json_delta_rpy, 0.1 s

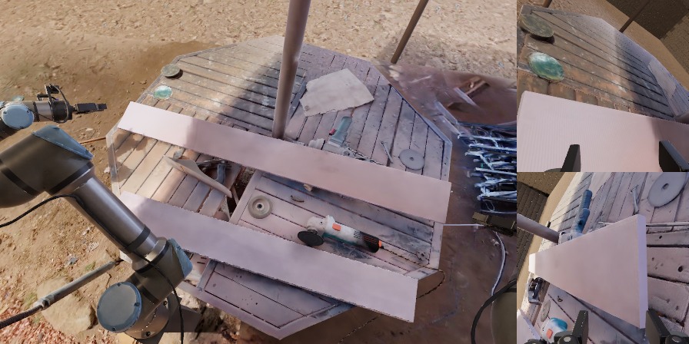R 678 -568 167, 28 85 -45, 33 -53 -78, 52. L 559 847 185, 77 -50 -41, -15 -75 64, 67. Camera 94 -50 1015, 46 21 -86, 41 -91 0

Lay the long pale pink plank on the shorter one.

{"right": {"position": {"x": 2.9, "y": 5.1, "z": -10.8}, "rotation": {"roll": 0.0, "pitch": 0.1, "yaw": 0.1}, "grip": 0.60}, "left": {"position": {"x": 11.6, "y": 17.2, "z": -16.0}, "rotation": {"roll": -1.8, "pitch": -0.9, "yaw": -0.2}}}
